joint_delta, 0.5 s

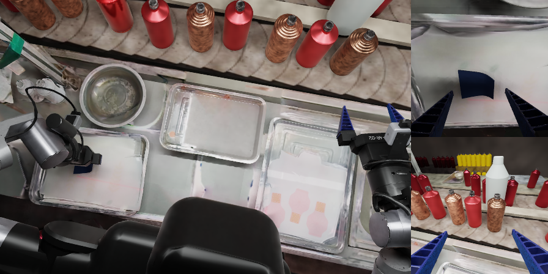R joints 4 -36 -31 -136 -60 57 -95, 439 -325 305, 93 25 -26, 25 -97 -1, 103. L joints -21 102 -51 -124 77 51 45, 200 392 48, 0 0 -100, 12 -99 0, 87. Camera 142 1 1076, 20 4 -98, 20 -98 0

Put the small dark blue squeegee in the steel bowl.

L504479493521485497513499
